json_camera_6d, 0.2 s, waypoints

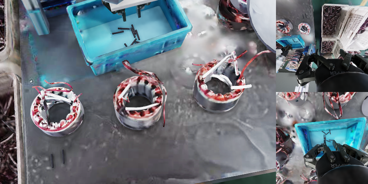R -18 -199 924, 5 44 90, -96 27 -7, 34. L -410 -10 537, -9 0 100, -97 22 -9, 88. Camera 856, -3 -45 -89
{"right": {"position": [-0.018, -0.199, 0.924], "rotation": [0.274, 0.858, -0.434, -0.960, 0.268, -0.075], "gripper": 0.034}, "left": {"position": [-0.410, -0.010, 0.537], "rotation": [0.219, 0.976, 0.025, -0.972, 0.220, -0.088], "gripper": 0.088}}

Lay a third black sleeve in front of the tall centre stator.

{"right": {"position": [-0.014, -0.199, 0.974], "rotation": [0.305, 0.846, -0.438, -0.952, 0.285, -0.112], "gripper": 0.034}, "left": {"position": [-0.410, -0.010, 0.537], "rotation": [0.219, 0.976, 0.024, -0.972, 0.220, -0.088], "gripper": 0.088}}
